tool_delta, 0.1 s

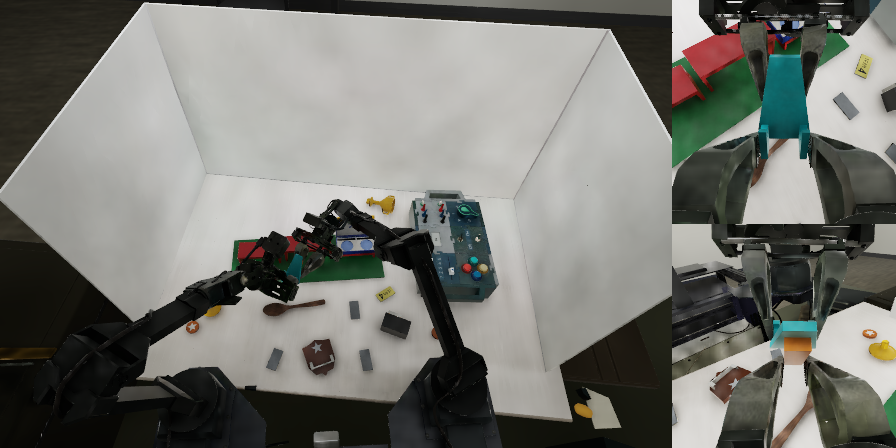R -95 889 465, -53 20 -83, -82 12 55, 17. L -117 872 436, 40 82 41, 83 -12 -55, 38. Camera 1059, 0 82 57, 100 -1 0

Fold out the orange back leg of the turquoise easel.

R497501491500478500483 L500500500500500500462
